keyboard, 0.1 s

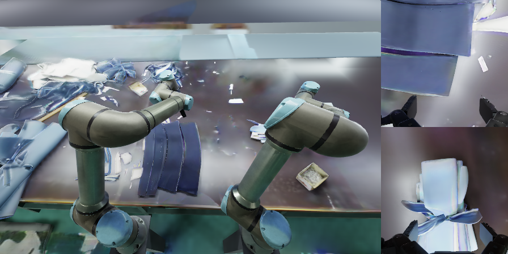R 598 791 669, 0 100 0, -28 0 -96, 88. L -63 759 780, 24 97 10, -29 -2 96, 88. Camera 915, -1 76 65, 100 2 0

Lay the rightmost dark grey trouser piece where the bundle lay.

L> d9 f19 w4 e2
